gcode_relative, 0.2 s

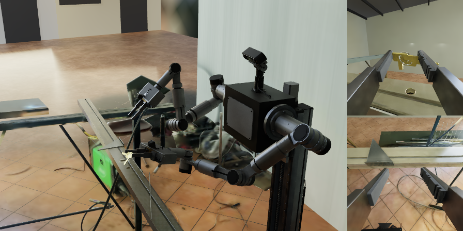R 585 -293 1179, 72 0 -69, -1 -100 -1, 48. L 692 47 1149, 92 27 28, 29 -96 -2, 40. Base. Head -8 36. Camera 1083 1459 1840, -35 -87 -34, -93 38 0

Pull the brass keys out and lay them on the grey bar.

T1 G91 G1 X0.0 Y0.0 Z0.0 A0.0 B0.0 C0.0 S46.0
T2 G91 G1 X0.3 Y13.3 Z-2.7 A1.3 B-4.8 C2.2 S0.0
